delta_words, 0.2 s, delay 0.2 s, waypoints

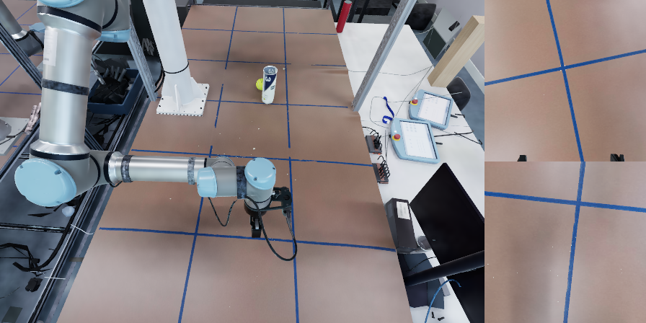R 37 810 314, -2 100 -1, 2 -1 -100, 88. L 177 755 1920, 9 100 0, -28 2 -96, 87. Camera 998, 0 82 57, 100 0 0

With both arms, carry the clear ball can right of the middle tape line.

R right 18 up 11 away 148 tipaway 9 ccw 14 tipright 12 L right 4 up 10 near 89 tipnear 8 cw 15 tipright 6
